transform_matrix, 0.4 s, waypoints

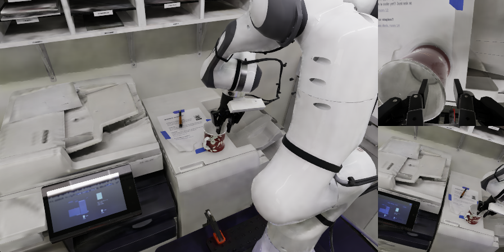R 464 -111 56, -1 15 -99, -7 -99 -15, 41. Camera -184 358 710, 70 -34 -63, -44 -90 0
matrix: 0.997 -0.074 -0.010 0.464 -0.072 -0.986 0.150 -0.111 -0.021 -0.149 -0.989 0.056; gripper: 0.041

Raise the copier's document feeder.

matrix: 0.997 -0.075 0.004 0.467 -0.075 -0.988 0.138 -0.115 -0.006 -0.138 -0.990 0.061; gripper: 0.040
